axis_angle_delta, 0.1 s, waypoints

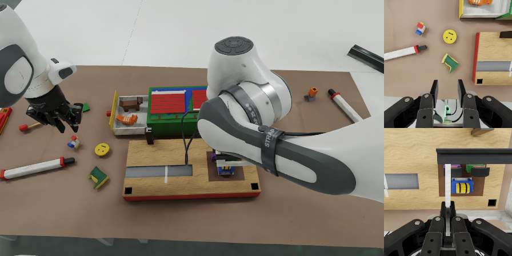R 376 -74 209, 1 -1 -100, 7 -100 1, 7. L 379 349 264, 0 0 -100, 7 -100 0, 34. Camera -2 -10 827, 57 2 -82, 4 -100 0

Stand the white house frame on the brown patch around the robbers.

right position: -0.4 1.5 -0.4; rotation: 0.64 0.56 -0.53 1.4; gripper: 0.0
left position: 0.0 0.0 0.0; rotation: 0.74 0.67 0.11 0.4; gripper: 3.4
